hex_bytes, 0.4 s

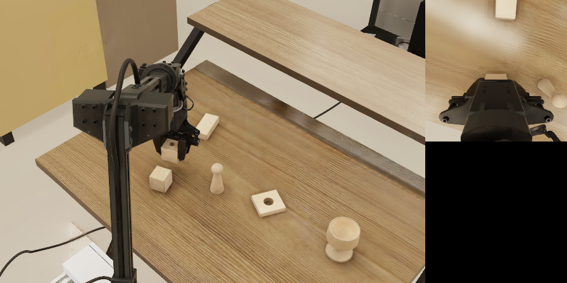R -70 673 719, -1 100 -1, 93 0 -37, 31. Camera 722, 0 67 74, 100 0 0

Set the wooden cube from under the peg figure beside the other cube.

8267ED8A480480E802A13
